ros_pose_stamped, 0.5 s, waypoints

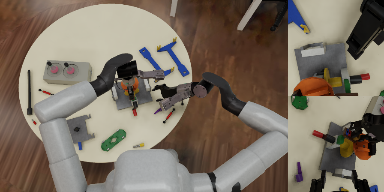R 416 -92 166, 20 70 -68, 79 30 54, 51. L 454 34 148, 0 -1 -100, -100 -6 0, 19. Camera 63 -4 1176, 33 -2 -94, -11 -99 -2
right_pose: {position: {x: 0.4159, y: -0.0924, z: 0.1661}, orientation: {x: -0.446, y: -0.802, z: -0.388, w: 0.090}}
right_gripper: {position: 0.0509}
left_pose: {position: {x: 0.4542, y: 0.0344, z: 0.1483}, orientation: {x: 0.726, y: -0.687, z: 0.002, w: 0.003}}
left_gripper: {position: 0.0189}

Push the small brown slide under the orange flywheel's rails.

right_gripper: {position: 0.0511}
left_pose: {position: {x: 0.4555, y: 0.0247, z: 0.1486}, orientation: {x: 0.779, y: -0.627, z: 0.001, w: 0.000}}
left_gripper: {position: 0.0000}
